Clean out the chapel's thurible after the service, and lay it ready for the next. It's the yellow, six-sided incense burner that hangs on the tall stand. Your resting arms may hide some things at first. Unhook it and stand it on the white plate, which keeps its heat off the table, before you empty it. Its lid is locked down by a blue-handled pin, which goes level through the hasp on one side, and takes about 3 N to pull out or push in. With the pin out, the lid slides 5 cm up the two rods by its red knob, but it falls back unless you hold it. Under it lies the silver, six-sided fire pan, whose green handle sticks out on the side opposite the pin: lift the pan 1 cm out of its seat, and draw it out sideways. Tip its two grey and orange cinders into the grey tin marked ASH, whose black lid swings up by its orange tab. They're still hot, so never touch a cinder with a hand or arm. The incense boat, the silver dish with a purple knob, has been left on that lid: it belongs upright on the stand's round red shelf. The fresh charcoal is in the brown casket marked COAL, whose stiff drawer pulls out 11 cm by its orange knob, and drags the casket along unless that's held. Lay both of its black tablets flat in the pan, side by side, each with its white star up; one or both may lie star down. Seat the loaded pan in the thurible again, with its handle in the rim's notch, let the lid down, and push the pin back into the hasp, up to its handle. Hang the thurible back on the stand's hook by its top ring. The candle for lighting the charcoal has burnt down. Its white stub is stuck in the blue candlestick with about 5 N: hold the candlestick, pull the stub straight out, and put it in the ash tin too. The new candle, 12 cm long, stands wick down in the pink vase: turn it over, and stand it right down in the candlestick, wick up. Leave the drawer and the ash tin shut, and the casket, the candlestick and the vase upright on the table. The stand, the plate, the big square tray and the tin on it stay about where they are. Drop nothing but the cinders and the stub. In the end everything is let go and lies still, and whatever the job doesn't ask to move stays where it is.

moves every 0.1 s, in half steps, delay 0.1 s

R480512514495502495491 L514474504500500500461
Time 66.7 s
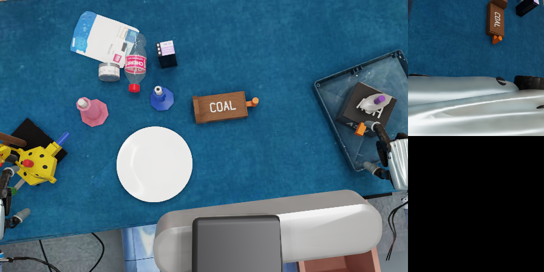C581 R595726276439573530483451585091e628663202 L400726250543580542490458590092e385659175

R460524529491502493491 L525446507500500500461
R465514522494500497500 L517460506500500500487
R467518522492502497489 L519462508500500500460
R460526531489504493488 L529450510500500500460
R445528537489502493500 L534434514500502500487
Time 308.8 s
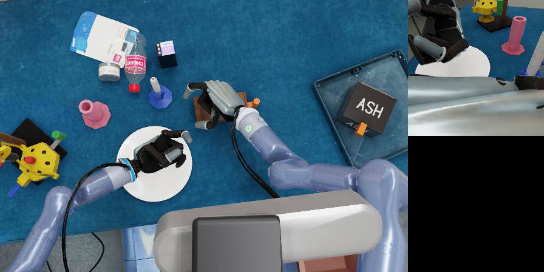C581 R495747303418545464461502592067e581672252 L488735279574434510547562562033e408705199

hold
hold
hold
hold
hold
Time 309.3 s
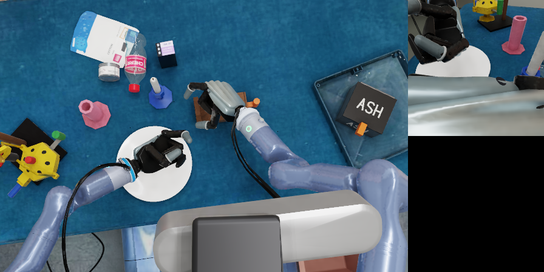C581 R496747303418545464461502592067e581672252 L488735279574434510547562562033e408705199

hold
hold
hold
hold
hold
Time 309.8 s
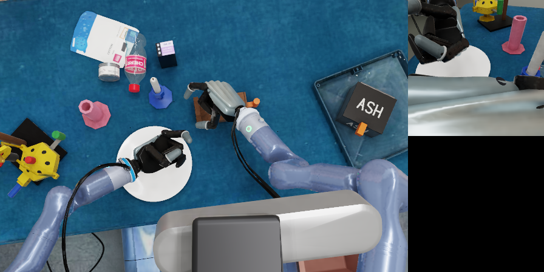C581 R496747303418545464461502592067e581672252 L488735279574434510547562562033e408705199

done
